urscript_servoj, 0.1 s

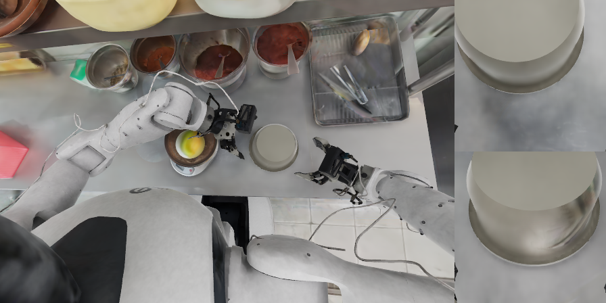R joints -82 23 24 -107 -52 -22 -59, 236 -346 89, 44 82 -36, 88 -47 0, 116. L joints 32 -79 -23 -96 31 -33 -55, 288 -179 118, -19 -74 -65, -97 24 1, 118. Camera 147 -201 696, 17 15 -97, 2 -99 -15
servoj([-1.4247, 0.4047, 0.4227, -1.8721, -0.9054, -0.3807, -1.0221]) # right
rq_move(10) # right
servoj([0.5515, -1.3753, -0.4077, -1.6691, 0.5433, -0.5688, -0.9673]) # left
rq_move(4) # left

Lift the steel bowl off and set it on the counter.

servoj([-1.4251, 0.4448, 0.4008, -1.8647, -0.9171, -0.3899, -1.0701]) # right
rq_move(8) # right
servoj([0.5810, -1.2148, -0.4739, -1.9277, 0.4757, -0.4392, -1.0295]) # left
